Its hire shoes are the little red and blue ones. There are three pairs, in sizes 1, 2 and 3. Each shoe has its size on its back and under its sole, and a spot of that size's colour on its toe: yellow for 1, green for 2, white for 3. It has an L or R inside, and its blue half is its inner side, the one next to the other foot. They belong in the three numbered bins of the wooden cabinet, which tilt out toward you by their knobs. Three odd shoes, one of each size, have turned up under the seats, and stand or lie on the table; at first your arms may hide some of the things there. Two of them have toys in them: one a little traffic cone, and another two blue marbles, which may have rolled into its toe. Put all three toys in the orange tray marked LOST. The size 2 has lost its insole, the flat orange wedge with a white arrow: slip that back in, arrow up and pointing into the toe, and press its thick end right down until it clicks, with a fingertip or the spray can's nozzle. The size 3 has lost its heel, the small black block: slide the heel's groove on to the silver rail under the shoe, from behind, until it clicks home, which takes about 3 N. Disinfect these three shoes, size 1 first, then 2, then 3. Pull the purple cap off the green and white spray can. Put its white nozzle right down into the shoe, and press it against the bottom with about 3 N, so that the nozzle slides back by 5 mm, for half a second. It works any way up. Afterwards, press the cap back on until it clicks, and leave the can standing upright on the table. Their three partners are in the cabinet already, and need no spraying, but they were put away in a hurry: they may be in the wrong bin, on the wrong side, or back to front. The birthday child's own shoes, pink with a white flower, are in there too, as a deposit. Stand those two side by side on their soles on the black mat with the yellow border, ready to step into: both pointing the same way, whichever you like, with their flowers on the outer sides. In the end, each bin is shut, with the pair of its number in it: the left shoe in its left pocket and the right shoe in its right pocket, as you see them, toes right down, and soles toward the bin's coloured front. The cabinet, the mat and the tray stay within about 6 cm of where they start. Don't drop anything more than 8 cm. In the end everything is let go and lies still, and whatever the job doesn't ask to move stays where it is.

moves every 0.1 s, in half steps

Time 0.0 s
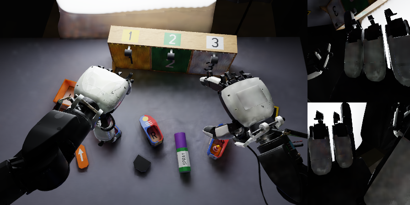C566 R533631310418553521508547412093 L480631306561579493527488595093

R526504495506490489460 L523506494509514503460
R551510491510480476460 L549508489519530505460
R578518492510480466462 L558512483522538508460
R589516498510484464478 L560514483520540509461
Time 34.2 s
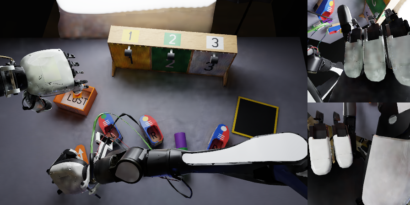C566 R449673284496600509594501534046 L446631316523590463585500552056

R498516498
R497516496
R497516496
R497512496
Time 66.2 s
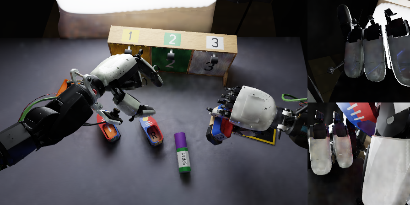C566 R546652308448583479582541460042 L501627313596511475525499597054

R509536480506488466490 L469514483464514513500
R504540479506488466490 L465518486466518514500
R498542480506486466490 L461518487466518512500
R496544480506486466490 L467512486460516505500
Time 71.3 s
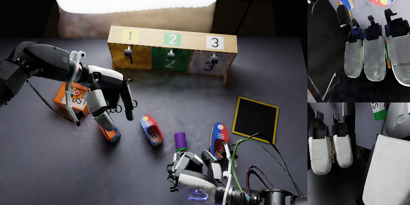C566 R524665285494589545600502509056 L481637303576493436553565555054

R478538478
R490536492502500498500
R500534498
R497528496
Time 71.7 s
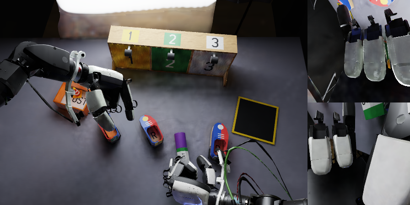C566 R523670284496588547600500510056 L481637303576493436553565555054

R497522496
R498518500
R500518502
R500516500502500500500
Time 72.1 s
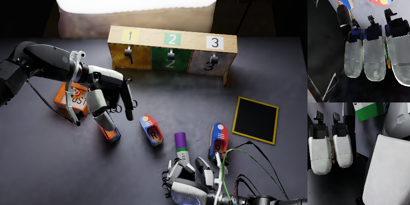C566 R522674283495588546600500510056 L481637303576493436553565555054

R500518500
R500512500
R500506500500500500460
R500502502502500500460
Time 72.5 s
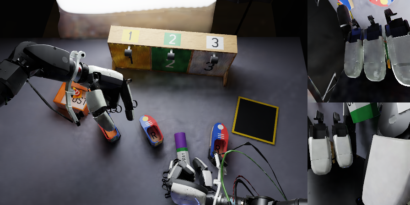C566 R522676283495588547599500510038 L481637303576493436553565555054

R500502502500500500468
R500502500500500500483
R502500502500500498483
R502500502500500498483
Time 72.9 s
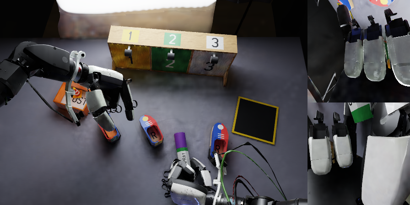C566 R522676283495588547599500510031 L481637303576493436553565555054

R502502500
hold
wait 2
R500468502499500504490
R500438502499498508490
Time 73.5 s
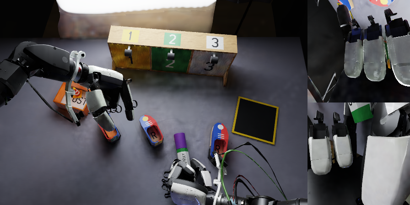C566 R522674282494589544599501510031 L481637303576493436553565555054

R500422502502494520490
R503420506501492530490
R503426508500490533490
R502426510500488533490
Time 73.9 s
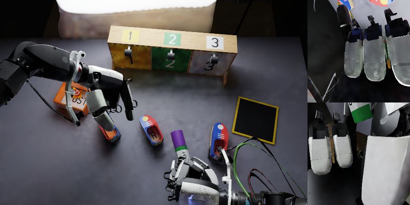C566 R520661280473588539596522518031 L481637303576493436553565555054

R497432507498482533490
R495436507498480531490
R491440508497478527490
R485442505495476527490
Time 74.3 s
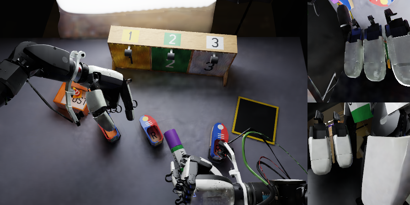C566 R518651279451583527586541529031 L481637303576493436553565555054

R480442504495474527490
R476444504494472525490
R472448505494470523490
R469448510494468523490
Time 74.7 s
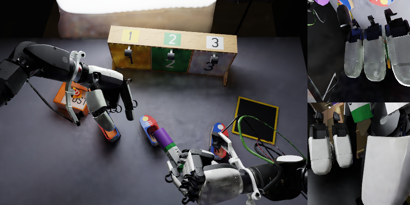C566 R515643278438578512575554540031 L481637303576493436553565555054

R460454513493466520490
R455456518493466518490
R459468522496474513490
R467478518499482508490
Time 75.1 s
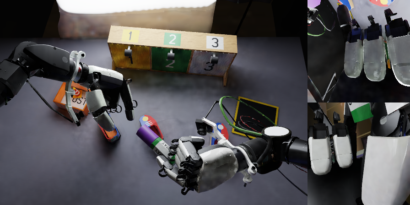C566 R508636281431572492560563550031 L481637303576493436553565555054

R476488513501486504490
R479490508499488504490
R481490508499490504490
R483492507499490504490
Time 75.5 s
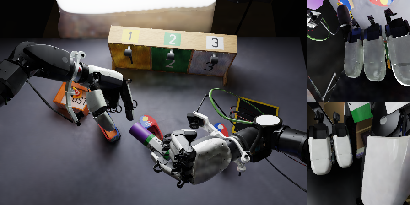C566 R505636283432571486556564553031 L481637303576493436553565555054

R483492505498488502490
R487492504500492502490
R490490502503496504490
R496492499
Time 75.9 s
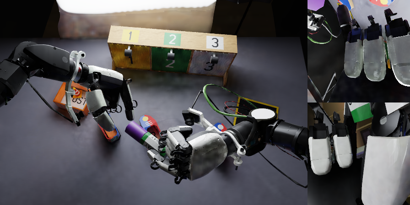C566 R503635284432571483554564554031 L481637303576493436553565555054

R497494496
R497496496
R497496496
R498496498
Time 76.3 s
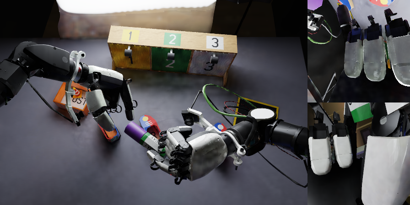C566 R503635284432571483553564555031 L481637303576493436553565555054

hold
hold
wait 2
L509500492499496496500
L516498487499492494500
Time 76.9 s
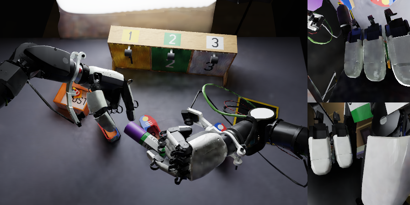C566 R502635284431571483553565555031 L482637302577491437553564555054

L525496479499494496500
L525494479
L523494482
L514496489
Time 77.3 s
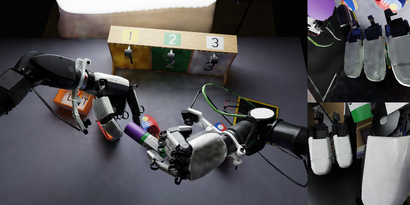C566 R502635284431571483553565555031 L486637298578490438553564556054

L511496492
L511496492
L513496492
L515496491
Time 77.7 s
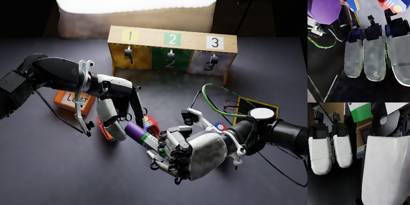C566 R502635284431571483553565555031 L488637297578490438553564556054

L512498490
L511498492
L505498495502500500460
L502498500502500500460
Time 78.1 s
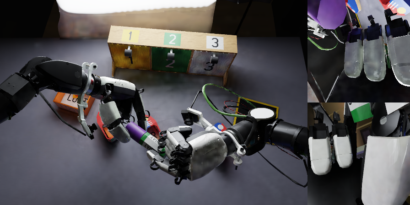C566 R502635284431571483553565555031 L490637295578490438553564556047

L500498500502500500465
L502498502500500500483
L502498502500500498483
L500498500500500498483
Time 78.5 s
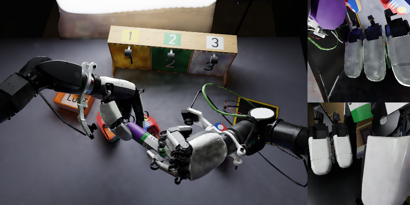C566 R502635284431571483553565555031 L490636295578490438553564556030

hold
hold
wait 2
R509502492 L497502505
R518502489 L491504508500502500490
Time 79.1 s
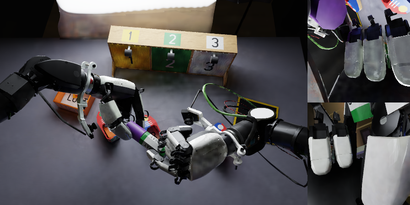C566 R502634284431570484552565555031 L490636296577489438554563556030

R516502489 L491504508
R520504486 L486506513
R518502485 L482506513
R518500487 L482506513
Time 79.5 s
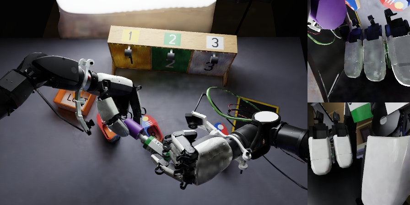C566 R505635281431570483552565555031 L487636298577490437554563556030

R516498489 L486504511
R517498491 L486504511
R517498491 L487504508
R513500494 L491504506
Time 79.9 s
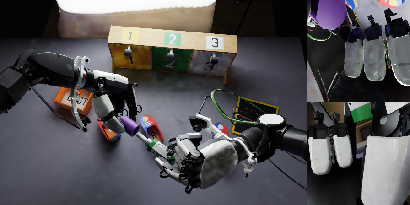C566 R507634280431570483552565556031 L485637300578490438554563557030

R508500497 L494502503
R506500497
R504500499
hold
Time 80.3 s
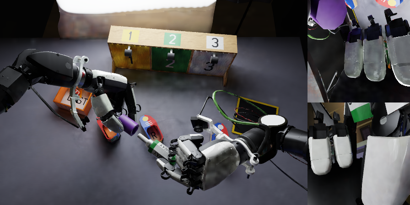C566 R508634279431570483552565555031 L485637300578490438553563556030

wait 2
R497500509492500491490 L472494491
R493500516483498485490 L444488482498500498490
R489494526483498485490 L425484479
R489492528485498486490 L419486480496496499490
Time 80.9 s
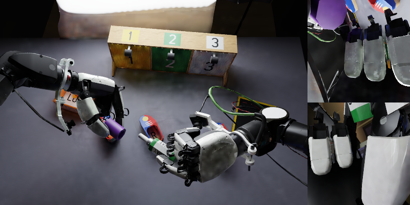C566 R508635281439575473558565548031 L475635297577489437555563555030

R487494527485498484490 L423484477
R488496523485498484490 L429484478
R486496525483498485490 L431484478
R488496525483498485490 L429484476
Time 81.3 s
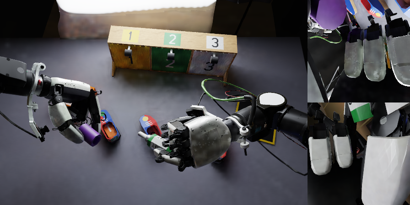C566 R507635285449577461565564541031 L462632292577487437555563555030

R486496525485500484490 L431484478
R486496523485502484490 L429484478501496504490
R486496523485502482490 L429484476
R488498523485500484490 L431484476503498504490
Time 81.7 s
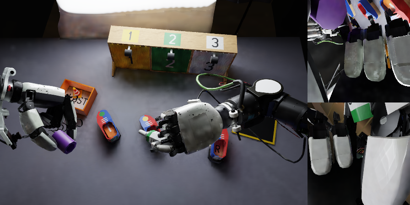C566 R506635288458578453573560534031 L450630288577489437554563555030

R485496527482502481490 L457490487
R485500529477502476490 L483494497
R482498534477504476490
R480498534477504476490
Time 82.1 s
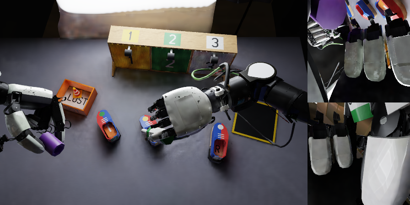C566 R505635292471575440582551524031 L444629287578491438553563557030

R479500532477506474490
R477502533479506473490
R479504530479508473490
R477504531479508473490
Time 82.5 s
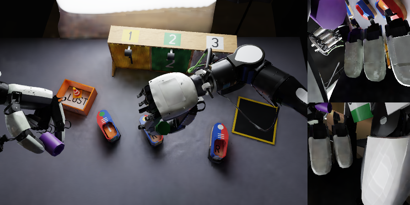C566 R503637298484567427593534511031 L444629287578491438553563557030

R478506526479508473490
R480508524479510473490
R481510520481510475490
R483512517486508478490
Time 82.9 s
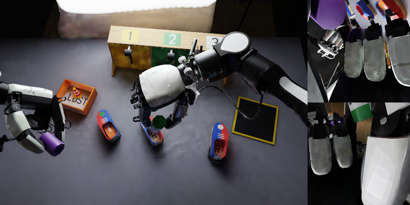C566 R502639301491558419599516501031 L444629287578491438553563557030

R484510513489506484490
R485508509487506484490
R489510504487506484490
R491512504487506484490
